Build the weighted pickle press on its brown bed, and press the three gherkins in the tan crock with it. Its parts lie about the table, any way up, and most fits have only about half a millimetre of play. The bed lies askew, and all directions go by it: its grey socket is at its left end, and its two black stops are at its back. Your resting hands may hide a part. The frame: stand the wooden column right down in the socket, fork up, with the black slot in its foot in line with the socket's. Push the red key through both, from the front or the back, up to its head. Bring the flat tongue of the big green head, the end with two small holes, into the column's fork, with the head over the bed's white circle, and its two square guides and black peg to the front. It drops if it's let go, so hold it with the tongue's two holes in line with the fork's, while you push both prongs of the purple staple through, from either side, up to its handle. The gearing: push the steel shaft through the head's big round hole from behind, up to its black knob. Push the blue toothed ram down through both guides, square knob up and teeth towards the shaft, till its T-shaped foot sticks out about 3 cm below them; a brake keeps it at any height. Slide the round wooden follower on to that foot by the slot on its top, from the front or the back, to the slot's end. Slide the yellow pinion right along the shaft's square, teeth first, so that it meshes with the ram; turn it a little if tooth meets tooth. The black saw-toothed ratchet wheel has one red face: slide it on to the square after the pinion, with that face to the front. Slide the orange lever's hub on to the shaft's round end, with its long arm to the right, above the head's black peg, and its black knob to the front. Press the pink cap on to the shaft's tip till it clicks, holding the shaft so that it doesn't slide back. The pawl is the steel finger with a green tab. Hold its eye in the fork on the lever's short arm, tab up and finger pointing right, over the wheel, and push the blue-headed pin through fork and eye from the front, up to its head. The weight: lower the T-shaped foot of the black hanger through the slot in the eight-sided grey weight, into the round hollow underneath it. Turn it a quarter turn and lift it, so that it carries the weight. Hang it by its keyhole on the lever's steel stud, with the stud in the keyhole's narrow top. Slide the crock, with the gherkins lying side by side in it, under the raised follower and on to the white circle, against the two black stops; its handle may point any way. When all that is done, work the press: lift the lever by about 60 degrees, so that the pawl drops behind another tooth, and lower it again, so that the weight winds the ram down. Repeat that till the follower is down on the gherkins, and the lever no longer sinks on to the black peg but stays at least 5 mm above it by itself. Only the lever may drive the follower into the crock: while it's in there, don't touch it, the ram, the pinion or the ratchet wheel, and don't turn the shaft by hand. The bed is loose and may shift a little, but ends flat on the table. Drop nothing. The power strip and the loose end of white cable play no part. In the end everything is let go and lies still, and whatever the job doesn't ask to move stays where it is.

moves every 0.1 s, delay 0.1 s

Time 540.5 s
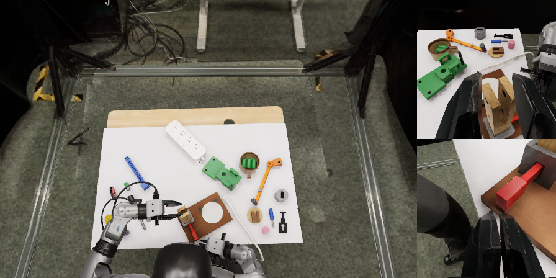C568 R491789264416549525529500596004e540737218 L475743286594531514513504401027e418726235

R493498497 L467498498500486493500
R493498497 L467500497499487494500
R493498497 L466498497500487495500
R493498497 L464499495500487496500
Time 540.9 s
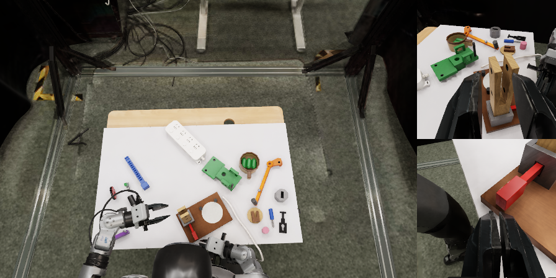C568 R491789264416549525529500596004e540737218 L465744286592527528529502404027e417725225

R493498497 L463500493500486496500
R493498497 L475497496501491497500e502499482
R493498496 L480497495501493498500
R494498497 L482500493500494499500
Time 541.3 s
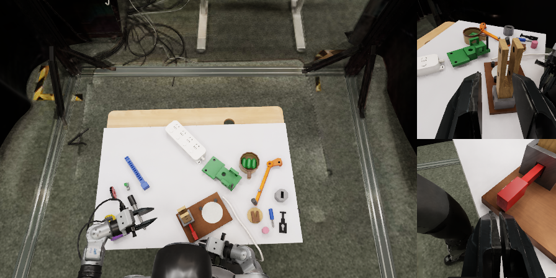C568 R490788263416548525528501596004e540737218 L455744284589524539540501408027e418723219

R496499498 L481503490499493500500
R497499499 L485501492500494499500
R498500499 L488500493500495499500
R498500499 L490500495501496499500
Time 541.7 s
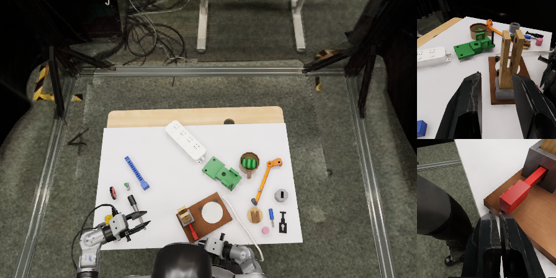C568 R489788263416548525528500596004e540737218 L450745281586526545546500411027e418723215

R498500498 L491500495500497498500
R498500498 L491501495500497498500
R498500498 L491501494499497499500
R498500498 L492501494500496499500
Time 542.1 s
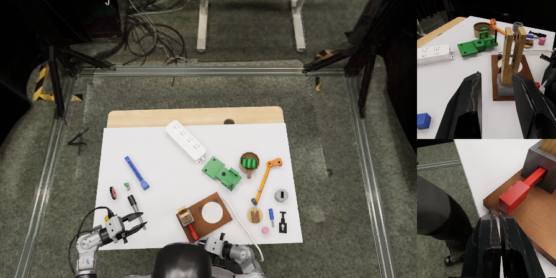C568 R489788264416548525528500596004e540737218 L447746280584526547549500413027e419722214

R498500498 L494500495500497499500
R498500498 L497499496
R498500498 L498500497
R499500498 L499500497
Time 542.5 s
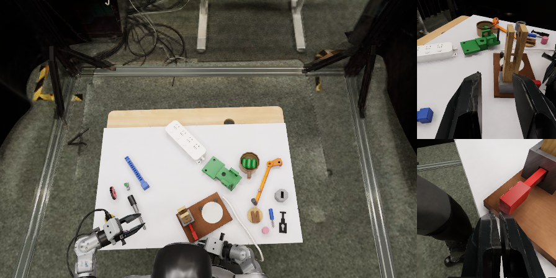C568 R489788263416548524528500596004e540737218 L446746279584526549550500414027e419722213

L499499497
L499499497
L499499497
L499499497
L499500497
L499500497
L500500498
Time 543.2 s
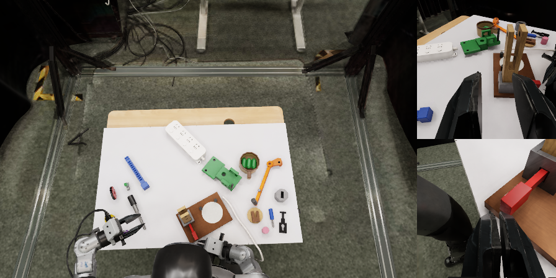C568 R489788263415548524528501596004e540737218 L446746279583526549550500414027e419722212

L500500498
L500500498
L500500497
L500500497
hold
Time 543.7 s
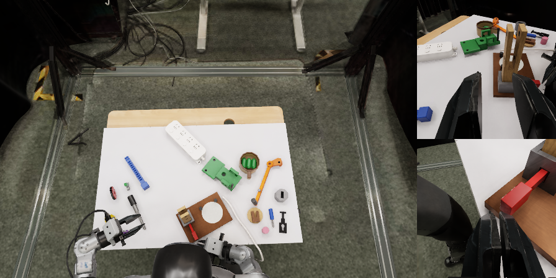C568 R489788263415548524528500596004e540737218 L446746279583526549551500414027e419722212

hold
hold
hold
hold
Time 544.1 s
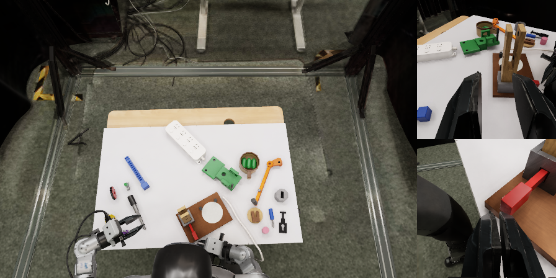C568 R489788263415548524528500596004e540737218 L446746278584525549551499414027e419722212

hold
Re503500501 Le500500501
R498501503
R498501502e503500505 Le500500501
R498502506
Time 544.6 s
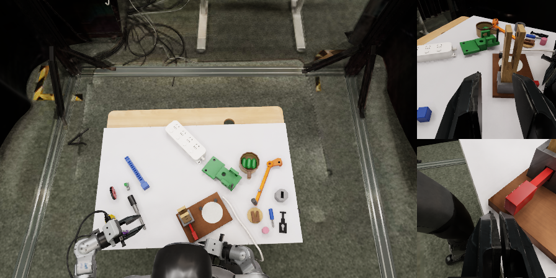C568 R488788263415548523526500597004e541737219 L446746278584525549551500414027e419722212

R498502504e503500506 Le500500501
R499502505
R498501506
R499501506e502501505 Le500500501
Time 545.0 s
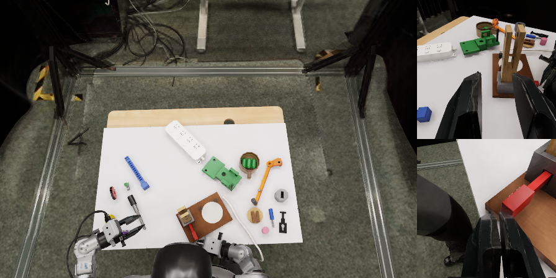C568 R488789264415548523526500597004e541737221 L446746278584525549551500414027e419722212

R499501507
R498500507
R498500510
R498499509e501501506 Le500500501
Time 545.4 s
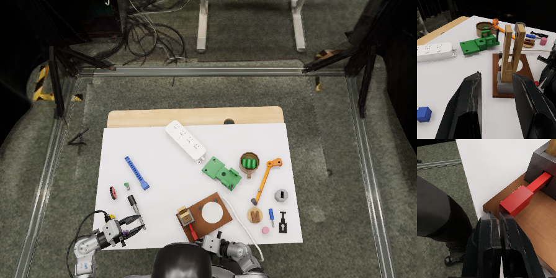C568 R487789264415549521525501597004e541737222 L446746278584525549551500414027e419722212

R498498511
R496496513501503501500
R497496515501503501500
R500500500500500500500
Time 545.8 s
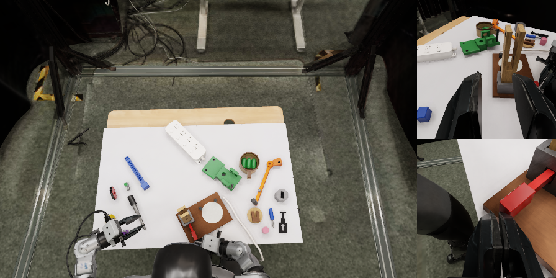C568 R487790264416551519524503597003e542738223 L446746278584525549551500414027e419722212

R500500500500500500500
hold
R499500502
R500499503
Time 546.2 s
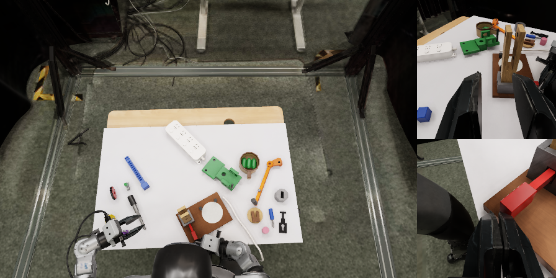C568 R487790264416550519524503597003e542737223 L446746278584525549551500414027e419722212

R501496503501502501500
R502494504503504502500
R503492504503505503500
R502494507502504502500
R501496510501502501500
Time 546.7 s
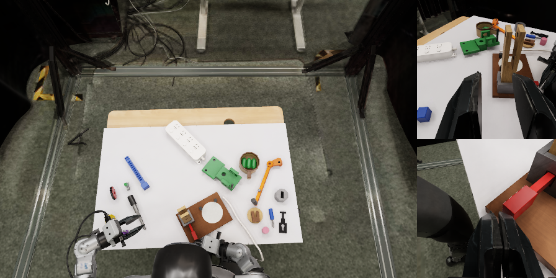C568 R487789264415548522526501597003e542737222 L446746278584525549551500414027e419722212

R499498512
R498498513
R499498514501503501500
R498497517502504501500
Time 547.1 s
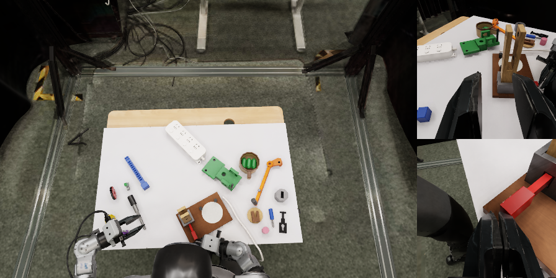C568 R487789265415550520524502597003e542737223 L446746278584525549551500414027e419722212

R498496516502504502500e499502508 Le500500501
R500500500500500500500
R500500500
hold
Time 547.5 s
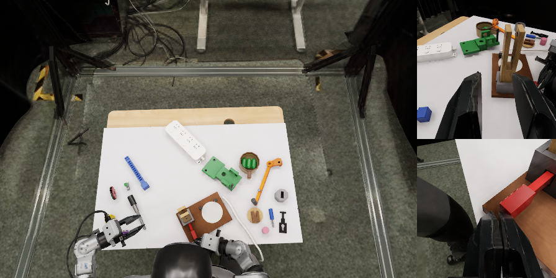C568 R486789265416550520524502597003e542738223 L446746278584525549551500414027e419722212

R499500502
R500499503
R500500503
R500500503
R502497504501503501500
R504495505502505502500
R503494505502504502500
R502495508502503502500
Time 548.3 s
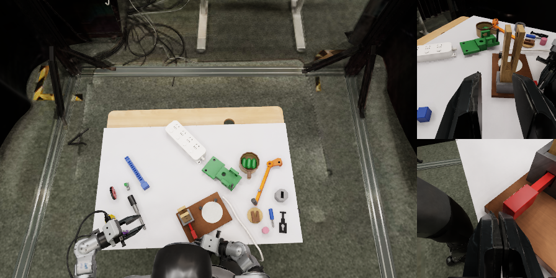C568 R486789265415548522526502597003e542737223 L446746278584525549551500414027e419722212

R500497511
R499498512
R499499512
R499499511
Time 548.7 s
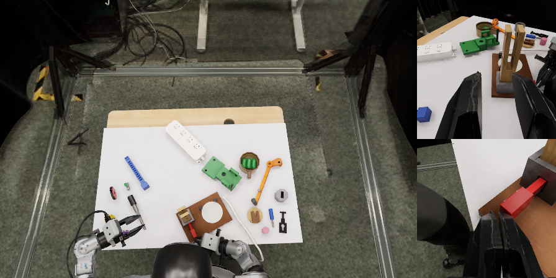C568 R486788267415548523526500597003e542738224 L446746278584525549551500414027e419722212

R499500511
R499500511
R499500511
R499500511
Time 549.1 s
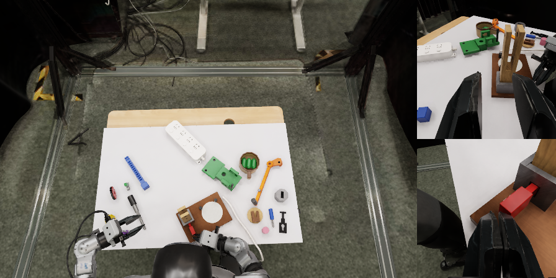C568 R485788269415548523526500596003e541738226 L446746278584525549551500414027e419722212

R499500511
R499500511
R499500511
R500499509
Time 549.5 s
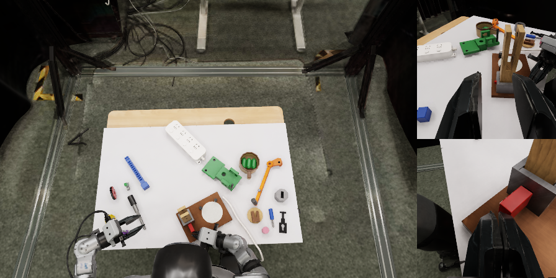C568 R484788272415548523526500597003e540739227 L446746278584525549551500414027e419722212

R501499507
R501499506
R501498506
R501498506
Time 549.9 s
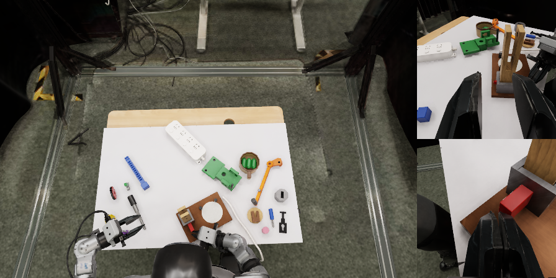C568 R484788272415548522526501597003e540739228 L446746278584525549551500414027e419722212

R501498506
R501498506
R501498506
R501498506
R501498506
R501498506
R500498506
R500498505
R500498505
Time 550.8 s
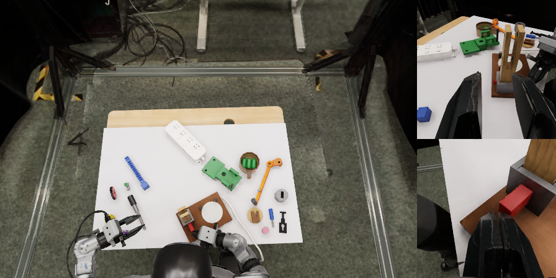C568 R484788272415548522526502597003e541738227 L446746278584525549551500414027e419722212

R500498505
R500498505
R500498505
R500498505
R503487503
R506476502501502499500
R509471516501502498500
R512477527499502496500
R515486531496502494500
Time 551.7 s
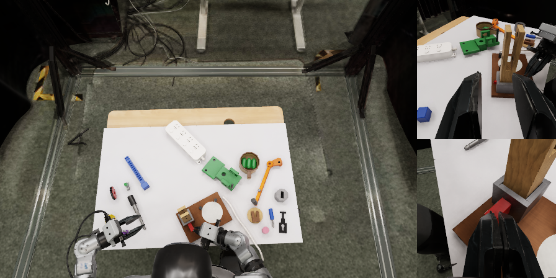C568 R486780278417549527530499595003e543738227 L446746278584525549551500414027e419722212

R512493518496501495500
R513495519496502495505
R516495524496502494505
R520493533496503493505
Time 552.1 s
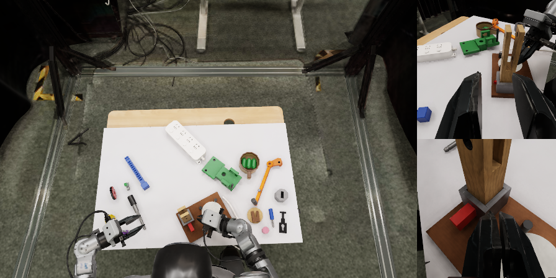C568 R490777288421555528533500594005e544737233 L446746278584525549551500414027e419722212

R515497521497502495500
R516498521496504495518
R520499524496505494517
R524495533496506492510
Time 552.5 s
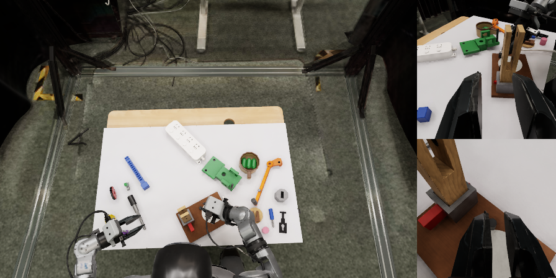C568 R494775298426560530537499593022e544736240 L446746278584525549551500414027e419722212

R519499521496504494500
R522499521495505494514
R525499524495507494514
R531496532495509492509
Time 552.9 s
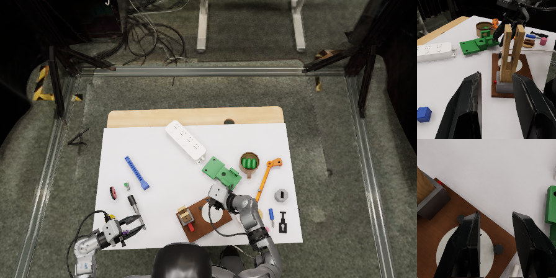C568 R500773307432566532542499591035e544734248 L446746278584525549551500414027e419722212

R523499520496507495500
R526501515496508495500
R527501513496509495500
R529499516496510494500
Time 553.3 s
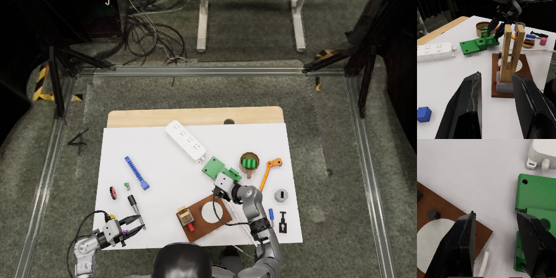C568 R508773314439571535550500586037e545732253 L446746278584525549551500414027e419722212

R526499514497509495500
R521500510498507496500
R515504507499505497500
R511507505499504497500
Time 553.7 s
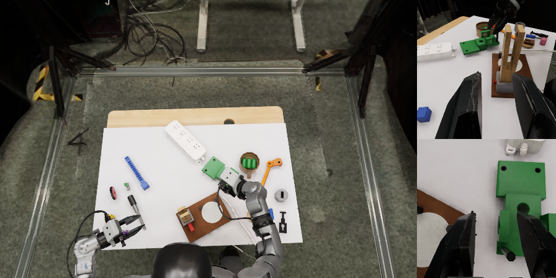C568 R513773317444574537557502582037e545731255 L446746278584525549551500414027e419722212

R509508505499504497500
R507507505500503498500
R507506504500503498500
R508506504500503498500
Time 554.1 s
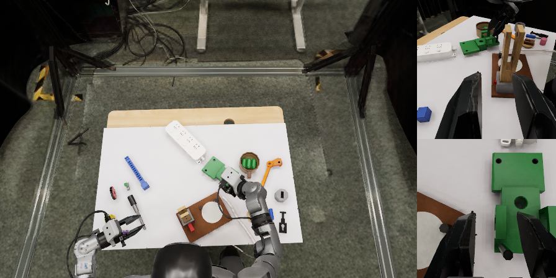C568 R514776318446575538560503580037e544731255 L446746278584525549551500414027e419722212

R507506504500503497500
R507504504500502497500
R506500504
R506498503
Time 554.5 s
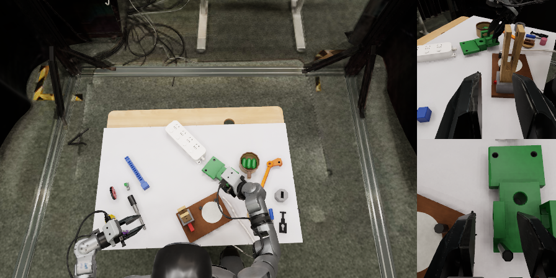C568 R514778318448576539563503578037e543731256 L446746278584525549551500414027e419722212

R505498503
R505498502
R505498502
R505498502
R505498502
R505498502
R504498502
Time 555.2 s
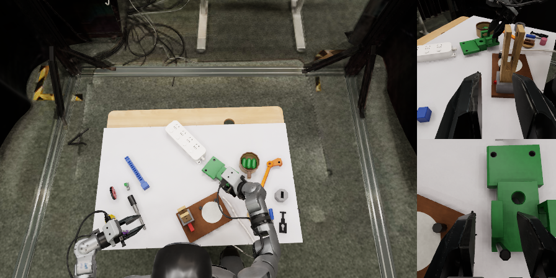C568 R515778318449576539563502578037e543731256 L446746278584525549551500414027e419722212

R504499502
R504498502
R503499502
R502499502
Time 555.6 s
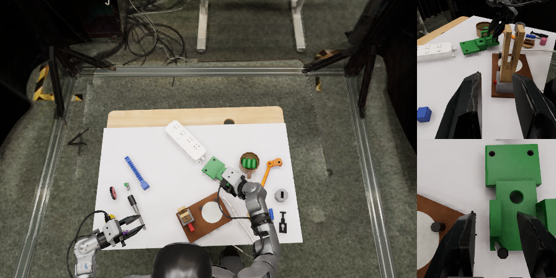C568 R515778319449577540563501578037e544731256 L446746278584525549551500414027e419722212

R502499502
R502499502
R502499501
R502499501
R502499501
R502499501
R502499501
R502499501
R502499501
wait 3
R499502501
R498505502
R497508502
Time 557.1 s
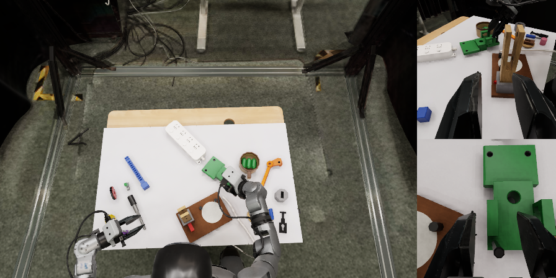C568 R515778319450577540563501578037e543731256 L446746278584525549551500414027e419722212

R496509501
R496509502
R495509502
R494509502
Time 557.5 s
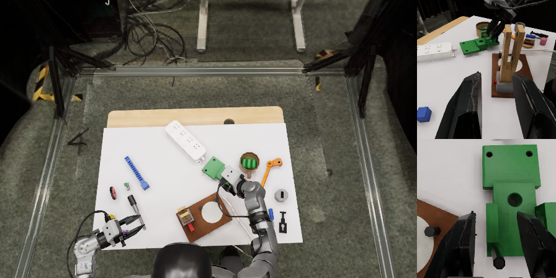C568 R514780320449576540563501578037e542731258 L446746278584525549551500414027e419722212

R496507501
R496507501
R495508501
R494509501
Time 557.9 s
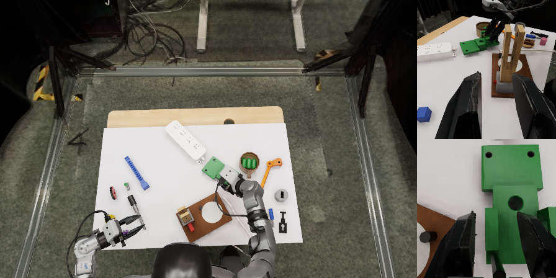C568 R513782321450576540563501578037e540730259 L446746278584525549551500414027e419722212

R494509502
R496507501
R497505499
R498503498
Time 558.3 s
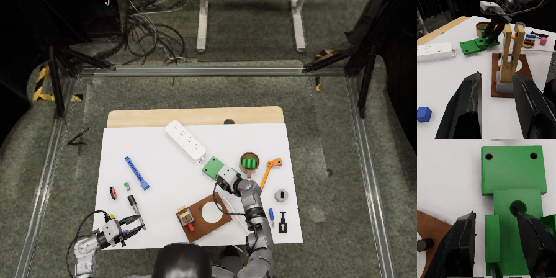C568 R512784322450576540563501577037e538730261 L446746278584525549551500414027e419722212

R498502498499499500463
R498502498499499500463
R498502498499499500476
R498502498499499499489
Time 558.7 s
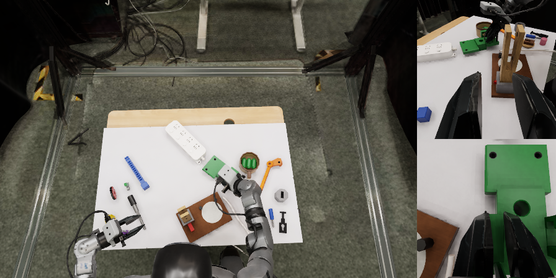C568 R512784322449576540563501578012e538730261 L446746278584525549551500414027e419722212

R498502498499499499489
R499502499499500500489
R499502499
R499502499
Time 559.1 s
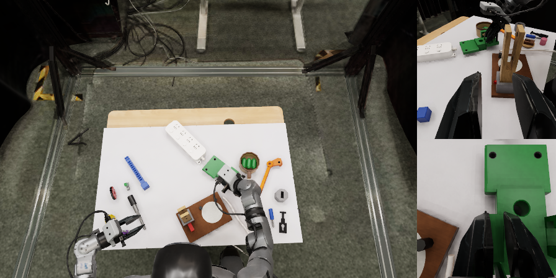C568 R512784322450577540563501578012e538730261 L446746278584525549551500414027e419722212

R499502498
R499502498
R499502498
R499502498
R499502498
R499502498
R499502498
R499502498
R499502498
R499502498
R500502498
R500502498
R499502498
R499502498
R500502498
R499502498
R500502498
R500502498
R500502498
R500502498
R500502498
R500502498
R500502498
R500490498500499499490
R500477498
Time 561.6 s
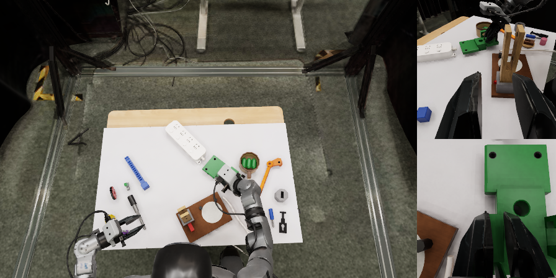C568 R512784322450577540563501578012e539730260 L446746278584525549551500414027e419722212

R500473496509495499490
R499472499518492498490
R496475501525488498490
R494476502527487498490
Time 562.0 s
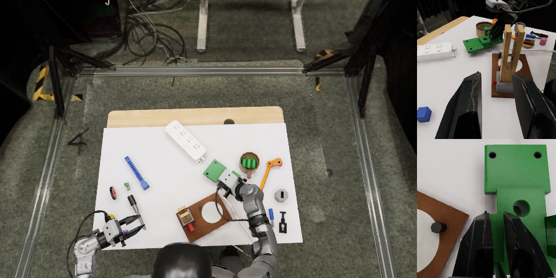C568 R513780317449575542558494581012e543732253 L446746278584525549551500414027e419722212

R496479502527487498490
R496480500527487498490
R496480500527487498490
R495480499527487498490
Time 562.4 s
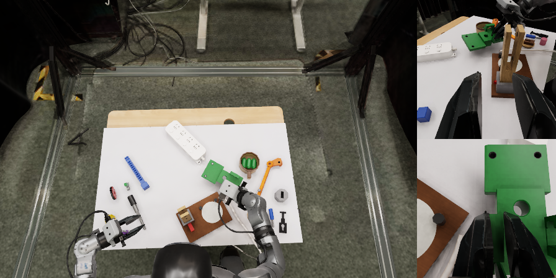C568 R513778314444564552546472584012e547734246 L446746278584525549551500414027e419722212

R495481498526487498490
R498484496525488498490
R498484495525487498490
R498484494525487499490
